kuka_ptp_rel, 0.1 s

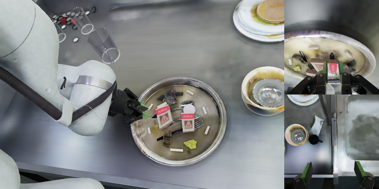R joints -3 -62 -7 -161 -3 125 -7, 346 -353 384, 44 1 -90, 3 -100 0, 88. L joints 15 7 -13 -157 -82 155 -30, 382 281 34, 21 -42 -88, 92 38 4, 26. Camera 4 1 721, 51 35 -78, 20 -94 -28

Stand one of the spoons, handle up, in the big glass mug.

L: PTP_REL {A1 -0.18, A2 1.39, A3 -0.08, A4 0.74, A5 -1.39, A6 0.40, A7 1.45}
L: GRIP(25.3)
